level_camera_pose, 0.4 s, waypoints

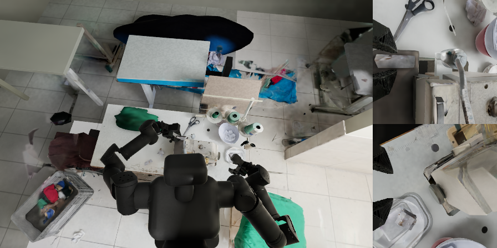R 314 1314 162, -27 94 22, 63 0 78, 42. L -58 1308 372, 54 84 -6, -10 -1 -100, 29. Camera 1451, -1 94 34, 100 1 0
R578829290473594522563500578042 L486827343554584494490499400029

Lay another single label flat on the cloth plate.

R578829290473594522562500578043 L485826343554584494490499400031
